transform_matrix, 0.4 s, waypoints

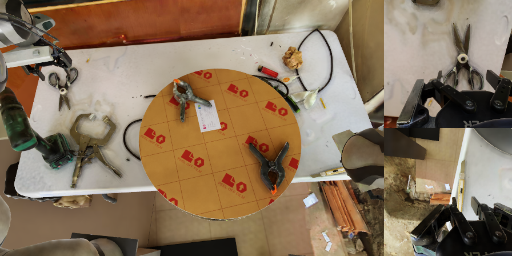R 314 -370 70, 0 0 -100, 94 34 0, 36. L 574 582 63, -13 -2 -99, -29 96 2, 88. Camera 93 21 763, 41 8 -91, 9 -100 -5
right matrix: -0.341 0.940 0.004 0.314 0.940 0.341 -0.003 -0.370 -0.004 0.003 -1.000 0.070; gripper: 0.036
left matrix: -0.948 -0.287 -0.134 0.574 -0.287 0.958 -0.019 0.582 0.134 0.020 -0.991 0.063; gripper: 0.088

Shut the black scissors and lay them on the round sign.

right matrix: -0.322 0.947 -0.002 0.322 0.947 0.322 -0.005 -0.382 -0.004 -0.004 -1.000 0.058
left matrix: -0.951 -0.279 -0.133 0.577 -0.277 0.960 -0.036 0.594 0.137 0.003 -0.991 0.061
